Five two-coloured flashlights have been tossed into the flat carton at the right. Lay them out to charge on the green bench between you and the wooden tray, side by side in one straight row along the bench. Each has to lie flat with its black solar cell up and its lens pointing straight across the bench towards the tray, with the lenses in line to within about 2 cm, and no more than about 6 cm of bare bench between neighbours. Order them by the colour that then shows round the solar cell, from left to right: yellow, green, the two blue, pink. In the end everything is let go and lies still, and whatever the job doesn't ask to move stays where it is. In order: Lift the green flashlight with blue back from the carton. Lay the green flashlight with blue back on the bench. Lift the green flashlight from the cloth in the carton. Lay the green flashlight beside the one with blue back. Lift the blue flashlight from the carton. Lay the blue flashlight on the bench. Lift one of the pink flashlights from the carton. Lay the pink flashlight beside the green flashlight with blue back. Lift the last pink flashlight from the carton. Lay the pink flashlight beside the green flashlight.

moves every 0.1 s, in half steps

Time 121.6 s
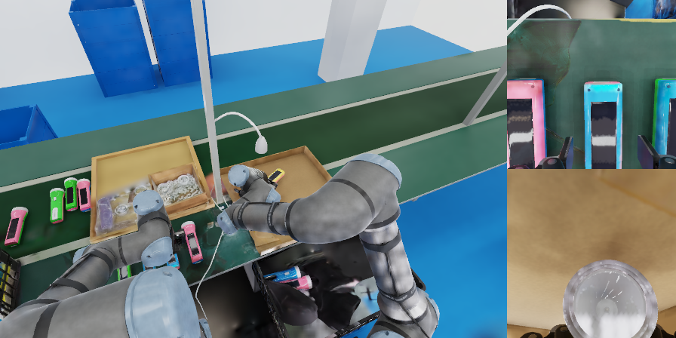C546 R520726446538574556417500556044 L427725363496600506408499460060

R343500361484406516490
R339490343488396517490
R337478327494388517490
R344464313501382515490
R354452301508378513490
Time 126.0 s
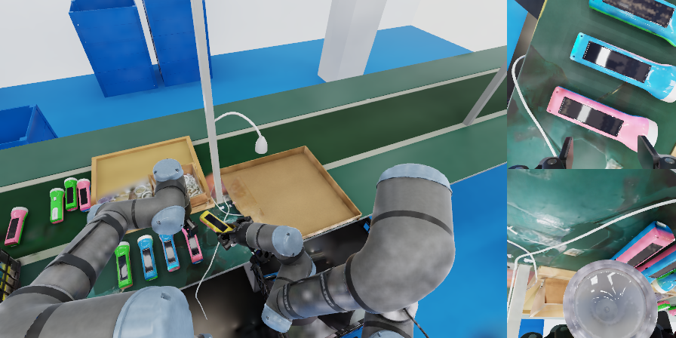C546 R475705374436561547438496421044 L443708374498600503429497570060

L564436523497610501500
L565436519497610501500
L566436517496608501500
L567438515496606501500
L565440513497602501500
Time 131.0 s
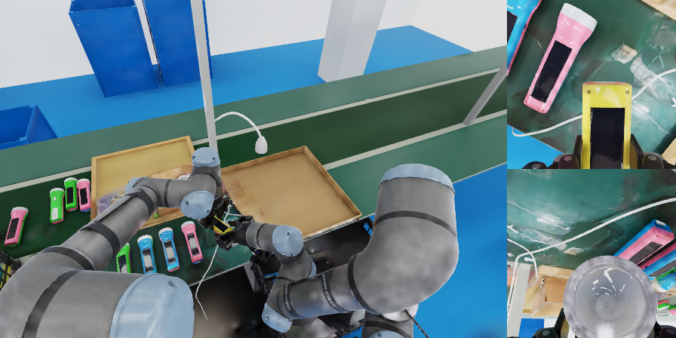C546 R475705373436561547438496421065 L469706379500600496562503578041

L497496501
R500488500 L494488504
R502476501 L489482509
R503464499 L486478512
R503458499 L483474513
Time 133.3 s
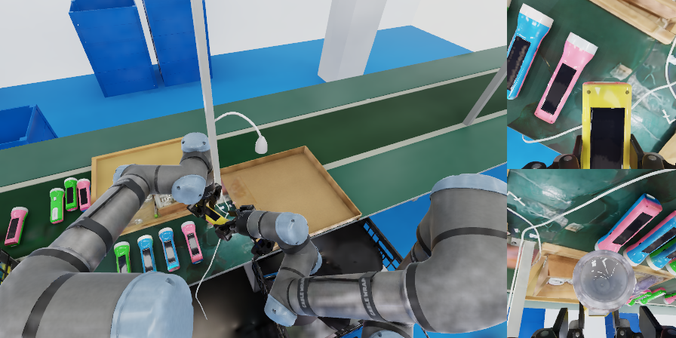C546 R476689373436561547438496421066 L463697384500600497562502579041

L458508501500474500490
L430512501502456501490
L401518500502438501490
L373522495503420499490
L350526489503404499490
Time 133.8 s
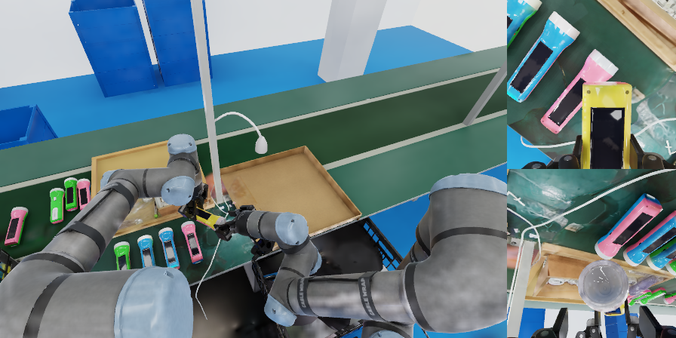C546 R476689373436561547438496421066 L451699384501600498540502591041

L330532480504390499490
L313534469504378499490
L302538457504366499490
L296540442504358499490
L294542427504352499490
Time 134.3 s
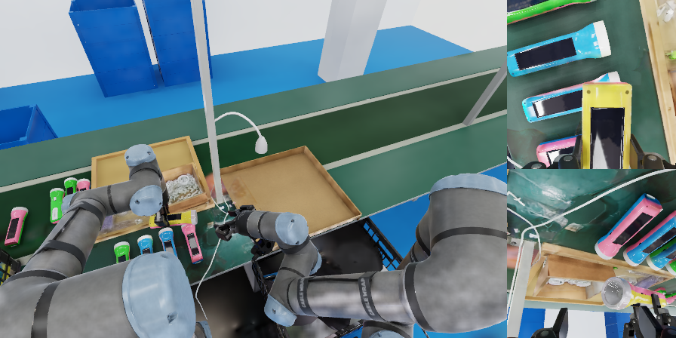C546 R476689373436561547438496421066 L423704380501600500477500597041

L299544414505348497490
L305544401505346497490
L317544390505348497490
L330544384505350497490
L346544379505354497490
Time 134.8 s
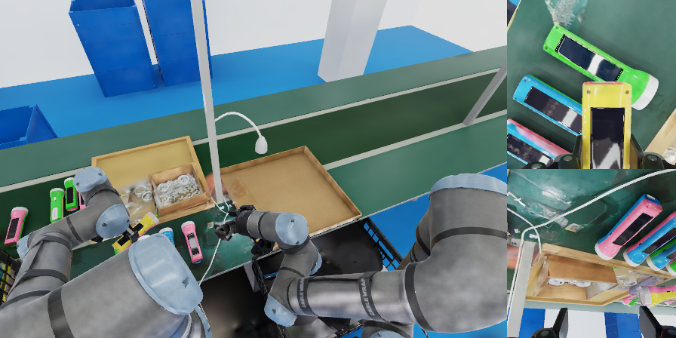C546 R476689373436561547438496421066 L393710365501600504415498552041

L362542380505362497490
L381538381505370497490
L397536389505382497490
L415532399503394497490
L432528411503410497490
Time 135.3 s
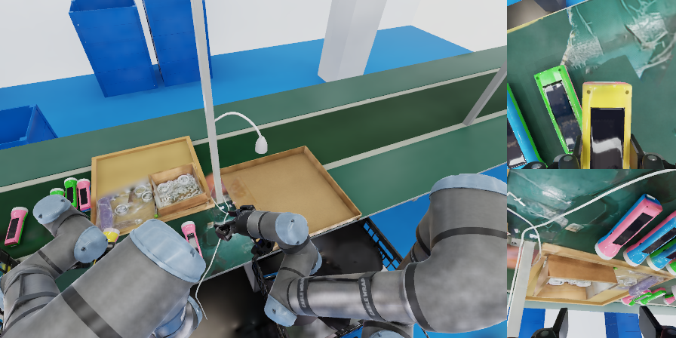C546 R476689373436561547438496421066 L376715350499600506400499494041

L450522427503428499490
L467516447503448499490
L479510466503466499490
L490506480502480501490
L497504491500490500490
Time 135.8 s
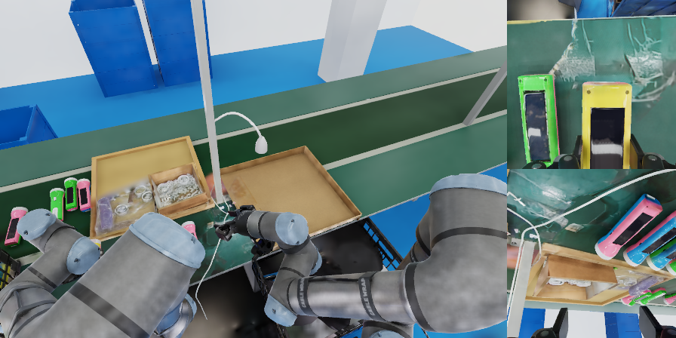C546 R476689373436561547438496421066 L370718341497600506407500463041

L499502496
hold
hold
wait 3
L502514501
L502526501
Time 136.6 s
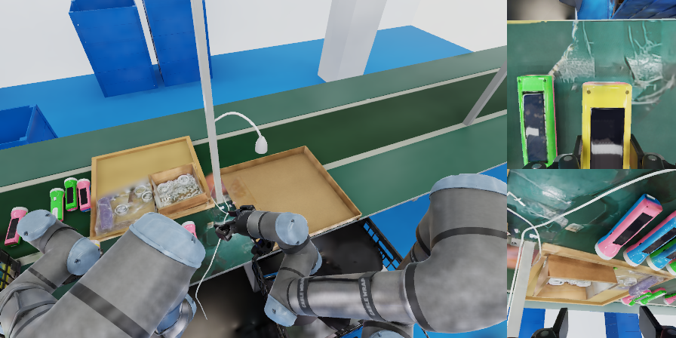C546 R476689373436561547438496421066 L370718340497600506408500462041

L499536502
L499544502
L497546503
L497538501
L497540503498498499490
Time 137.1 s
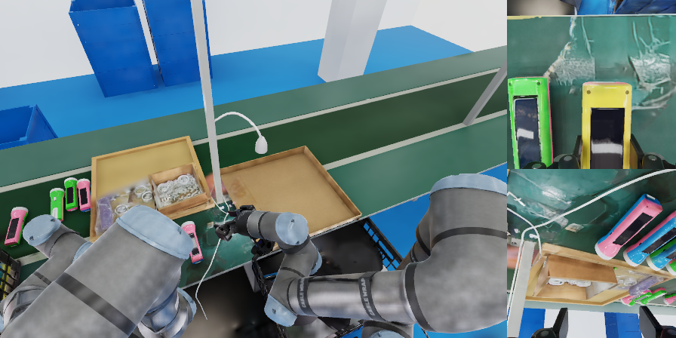C546 R476689373436561547438496421066 L370724341497600506408500462041

L499540502
L499544504
L499548504
L499548504
L499540502
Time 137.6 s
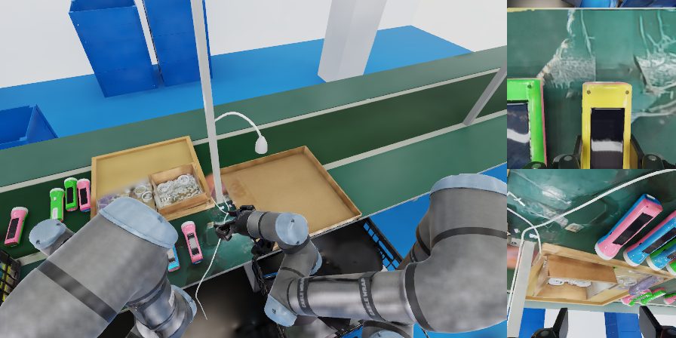C546 R476689373436561547438496421066 L369731341497600505408500461041

L499532502
L500526500
L498520499498500499519
L498516499498500499519
L498512499498500499519
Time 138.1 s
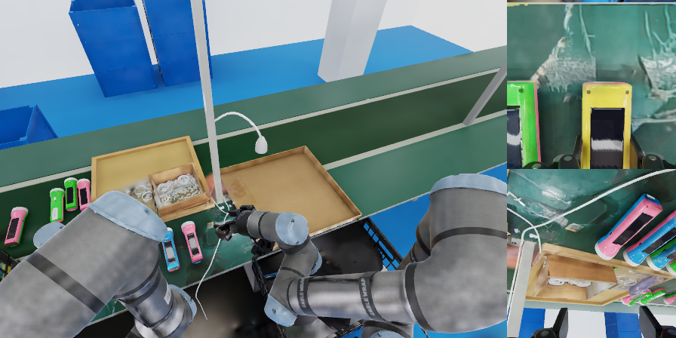C546 R476689373436561547438496421066 L369735341498600505408500461041

L499508502500500500519
L499504502500500500519
L499502502500500500505
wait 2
L500488500
L500476500
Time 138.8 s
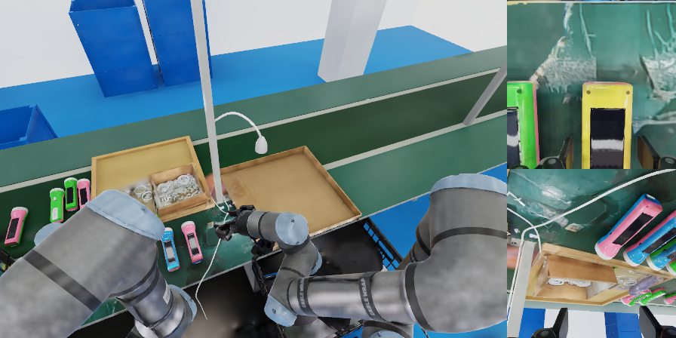C546 R476689373436561547438496421066 L370735341498600504408500461060

L500464500
L497454501
L497450501
L497448501
L497452501
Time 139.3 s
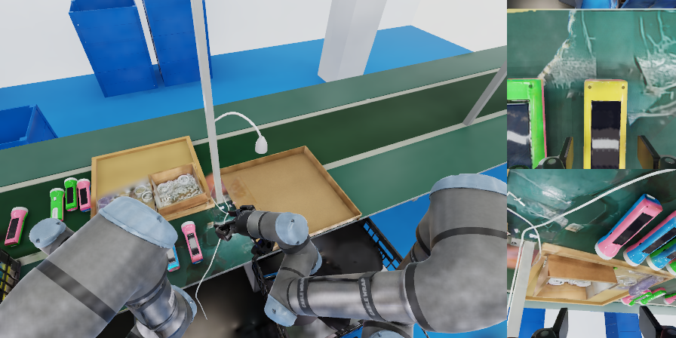C546 R476689373436561547438496421066 L370729341498600504408500461060

L497462501
L497474501
L497484501
L498490499
L498494499
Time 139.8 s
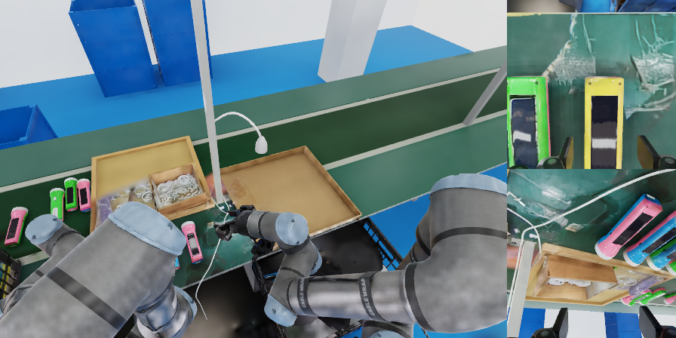C546 R476689373436561547438496421066 L370726341498600504408500461060

L498496499
hold
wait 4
L508488507
L528456524
L561410545
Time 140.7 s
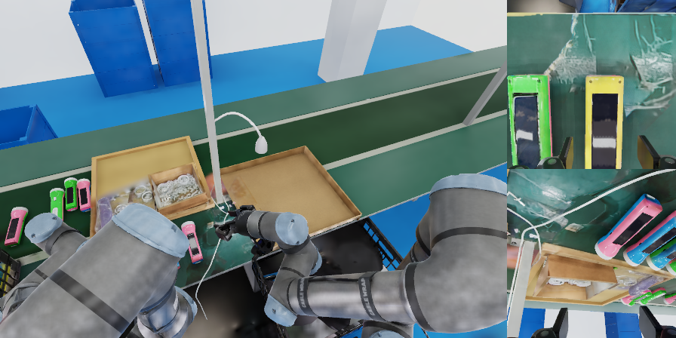C546 R476689373436561547438496421066 L370723342498600504408500461060

L599364559
L628332560
L641326550
L626352533
L593396518
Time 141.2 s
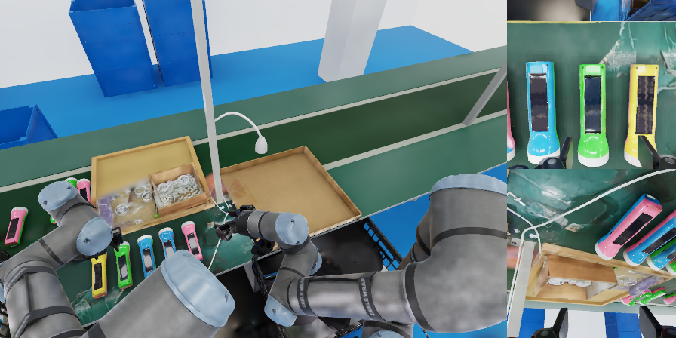C546 R476689373436561547438496421066 L387701350498600504408500461060

L559436506
L533466502
L516484501
L508492501
L504496501
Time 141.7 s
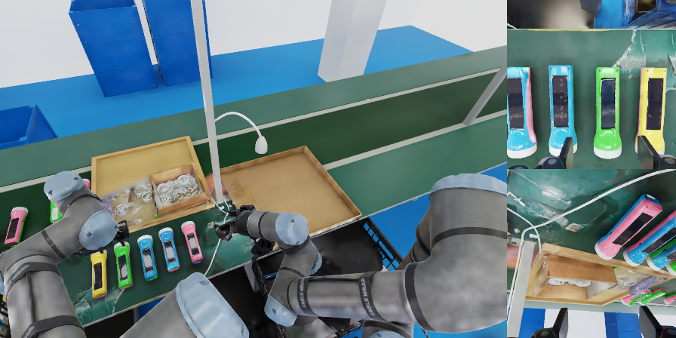C546 R476689373436561547438496421066 L392695351498600504408500461060

hold
hold
hold
hold
hold
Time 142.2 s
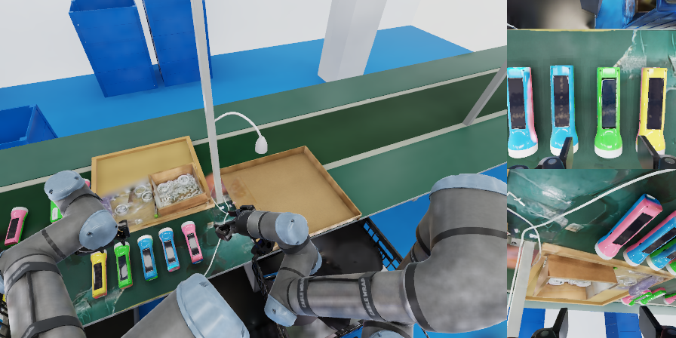C546 R476689373436561547438496421066 L393695351498600504408500461060

hold
hold
hold
hold
hold
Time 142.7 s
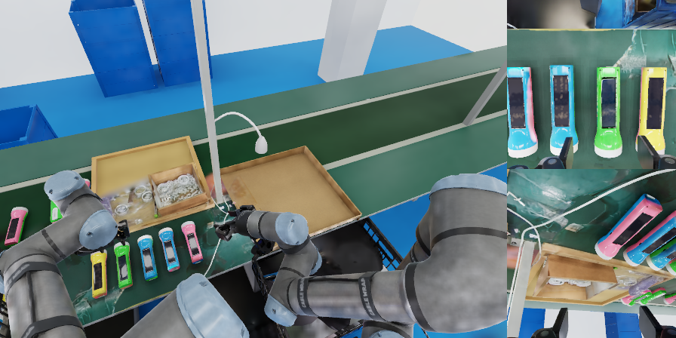C546 R476689373436561547438496421066 L392695351498600505408500461060

hold
hold
hold
hold
hold
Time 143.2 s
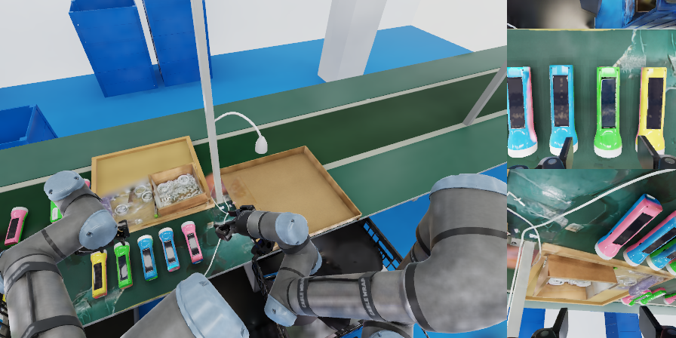C546 R476689373436561547438496421066 L392695351498600505408500461060

done
